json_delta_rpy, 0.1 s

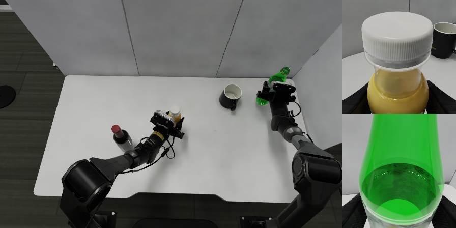R 562 -384 166, 95 -12 -30, -12 -99 0, 60. L 408 27 146, 81 -45 -37, -49 -87 0, 52. Camera 56 21 942, 42 3 -91, 4 -100 -1

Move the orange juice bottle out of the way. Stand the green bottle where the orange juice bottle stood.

{"right": {"grip": 0.19}, "left": {"position": {"x": 5.3, "y": -4.1, "z": 0.2}, "rotation": {"roll": 0.2, "pitch": 0.3, "yaw": -0.3}, "grip": 0.12}}
